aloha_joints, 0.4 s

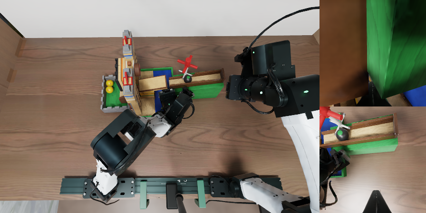R joints 13 78 89 -71 0 15, 311 -184 298, 49 10 -87, -2 -99 -12, 0. L joints -46 119 53 28 -49 55, 411 24 81, 90 17 -39, -36 -18 -91, 0. Camera 60 37 806, 34 2 -94, 0 -100 -2
[-0.796, 2.069, 0.930, 0.497, -0.856, 0.960, 0.00, 0.222, 1.368, 1.553, -1.236, 0.001, 0.256, 0.00]

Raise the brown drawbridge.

[-0.802, 2.012, 0.862, 0.618, -0.918, 0.959, 0.00, 0.218, 1.379, 1.547, -1.231, -0.004, 0.247, 0.00]
